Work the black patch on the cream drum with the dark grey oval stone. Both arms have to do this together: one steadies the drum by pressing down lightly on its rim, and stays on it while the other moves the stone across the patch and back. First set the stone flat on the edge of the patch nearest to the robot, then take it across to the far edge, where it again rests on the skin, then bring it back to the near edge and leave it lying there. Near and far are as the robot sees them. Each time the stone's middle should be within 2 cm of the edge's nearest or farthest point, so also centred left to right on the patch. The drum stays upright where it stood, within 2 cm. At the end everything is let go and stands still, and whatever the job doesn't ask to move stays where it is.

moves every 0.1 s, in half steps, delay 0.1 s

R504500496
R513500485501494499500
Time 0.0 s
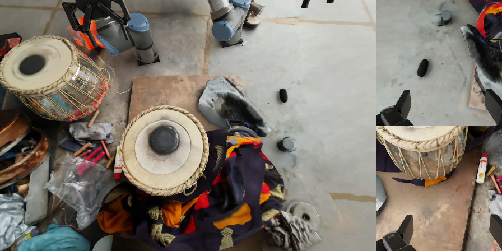C572 R444588338514587453404500472088 L607589381512588454403501476088

R528502469503486497500
R540504449504476496500
R548506431505470493500
R552510412503466492500
R550514395500462489500
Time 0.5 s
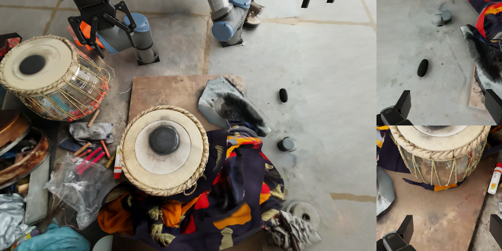C572 R451589328523588458409504458088 L607589381512588454403501476088

R546520379498458486500
R534524368494456484500
R522530361489458483500
R505536360484460482500
R489540361480462481500
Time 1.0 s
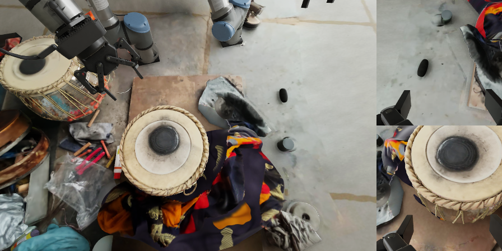C572 R460594300545582466429511431088 L607589381512588454403501476088

R476542370475464482500
R465542382474468483500
R460542401475474485500
R460536420478478488500
R466528442483484491500
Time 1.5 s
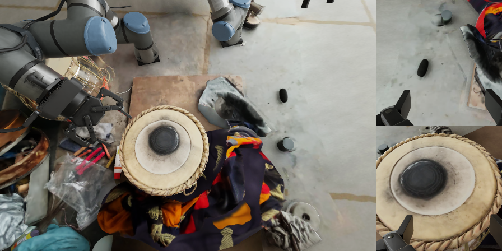C572 R454604273564569466450504414088 L607589381512588454403501476088

R476516465489490494500
R488508484494496497500
R496502496
hold
hold
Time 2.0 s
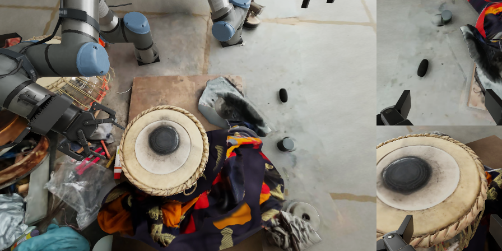C572 R450607267569564466455500411088 L607589381512588454403501476088

hold
R500502500500500500460
R500504500500500500460
R500506500500500500460
R501506499500500500460
R501506499500500500460
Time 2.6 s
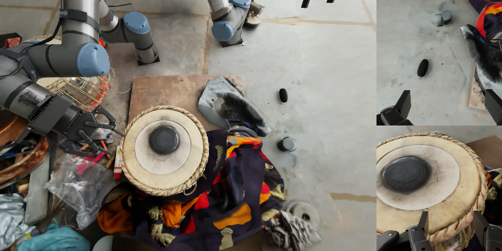C572 R450607267569564466455500411051 L607589381512588454403501476088

R501506499501502501460
R500508500501502501466
R501506501500500500482
R501504501500498500493
R503504500
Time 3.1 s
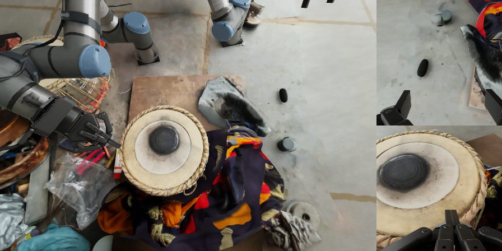C572 R450609267568564465455500411001 L607589381512588454403501476088

R500506500
R501504499
R501506499
R503508500
R501506501
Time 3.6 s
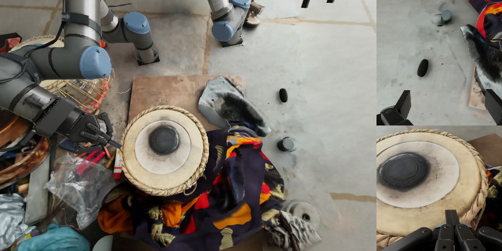C572 R450610267568565466455500411001 L607589381512588454403501476088

R501506501
R501506501
R501506501
R503506500
R503506500
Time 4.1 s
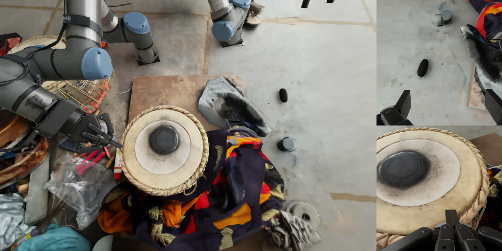C572 R450611267568565466455500411001 L607589381512588454403501476088

R503508500
R501508501
R501508501
R501506501
R500506500
